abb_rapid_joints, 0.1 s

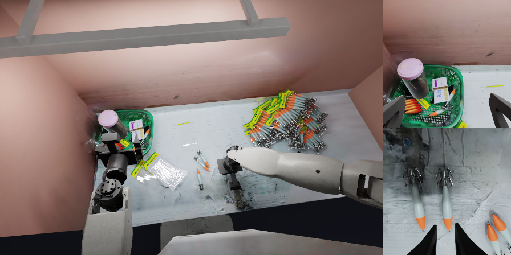R joints -33 -41 86 88 66 28 53, 369 -143 72, -2 -1 -100, -6 100 -1, 19. L joints -32 3 4 -126 3 27 -1, 436 258 370, 92 4 -39, 4 -100 -2, 90. Torso joints -49. Base. Head -6 66. Camera 167 52 977, 44 -5 -90, -8 -100 1
T_ROB_R: MoveAbsJ [-33.0,-41.1,86.3,88.2,65.7,28.0,53.3], vmax, fine, tool0;
T_ROB_R: g_MoveTo 19.0;
T_ROB_L: MoveAbsJ [-32.1,2.9,3.5,-126.0,3.2,26.8,-0.9], vmax, fine, tool0;
T_ROB_L: g_MoveTo 89.6;
Set_torso [-48.7];
Set_base [0.0,0.0,0.0];
Set_head [-5.5,66.0];

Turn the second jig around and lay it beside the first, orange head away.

T_ROB_R: MoveAbsJ [-31.5,-39.6,81.6,87.2,57.0,20.4,58.8], vmax, fine, tool0;
T_ROB_R: g_MoveTo 20.2;
T_ROB_L: g_MoveTo 89.4;
